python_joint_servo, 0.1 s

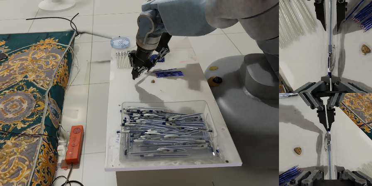R joints -63 79 5 96 -32 -29 -37, 425 23 20, 47 49 -74, 85 -48 22, 20. L joints 6 -49 57 -91 17 21 44, 468 100 26, 26 -23 -94, -83 45 -34, 4. Camera 384 906 609, 6 -77 -63, -100 -7 -1
right.servo_j([-1.098, 1.379, 0.081, 1.673, -0.555, -0.508, -0.647])
right.gripper.move(0.020)
left.servo_j([0.106, -0.852, 1.000, -1.582, 0.298, 0.375, 0.762])
left.gripper.move(0.004)

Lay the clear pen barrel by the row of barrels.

right.servo_j([-1.097, 1.379, 0.079, 1.673, -0.555, -0.508, -0.646])
right.gripper.move(0.015)
left.gripper.move(0.000)
